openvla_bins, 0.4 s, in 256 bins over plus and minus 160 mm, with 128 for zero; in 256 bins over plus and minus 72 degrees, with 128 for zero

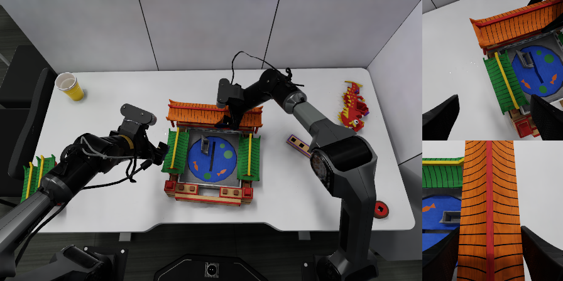R 27 -78 837, -60 28 75, 9 -90 42, 66. L -157 6 714, 25 -8 97, 90 38 -20, 85. Camera 852, -2 -42 -91

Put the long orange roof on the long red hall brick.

127 132 135 128 128 128 65 128 128 128 128 128 128 219
